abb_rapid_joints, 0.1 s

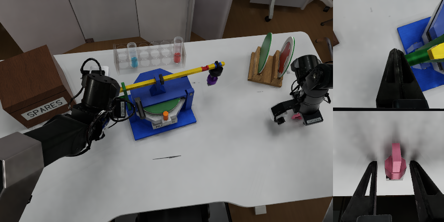R joints -8 130 -74 33 -20 -100, 355 -438 14, 1 -34 -94, 100 3 0, 38. L joints -30 115 -65 -1 15 -16, 419 141 132, 69 -9 -71, -14 -99 -1, 0. Camera 72 32 721, 45 -6 -89, -13 -99 0
T_ROB_R: MoveAbsJ [-7.9,129.6,-74.3,32.5,-19.5,-100.2], vmax, fine, tool0;
T_ROB_R: g_MoveTo 38.3;
T_ROB_L: MoveAbsJ [-29.9,114.7,-65.2,-1.2,15.3,-16.0], vmax, fine, tool0;
T_ROB_L: g_MoveTo 0.0;

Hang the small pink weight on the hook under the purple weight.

T_ROB_R: MoveAbsJ [-8.0,129.8,-73.9,31.7,-19.5,-100.3], vmax, fine, tool0;
T_ROB_R: g_MoveTo 0.0;
